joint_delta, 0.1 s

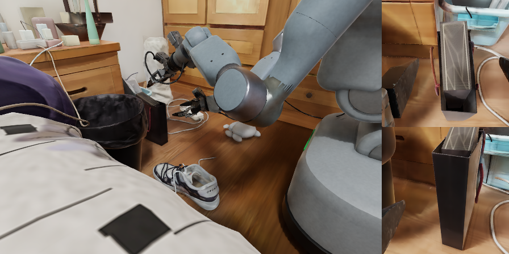R joints -17 74 -75 73 61 22 49, 567 85 202, 90 34 -29, 36 -93 3, 100. L joints 37 -71 5 -92 -59 41 -51, 658 121 313, 77 2 -63, 4 -100 1, 75. Camera 8 694 580, 54 -69 -49, -79 -62 0

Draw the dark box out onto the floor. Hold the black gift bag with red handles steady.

R486509516492491507510499 L466520543517450469470499
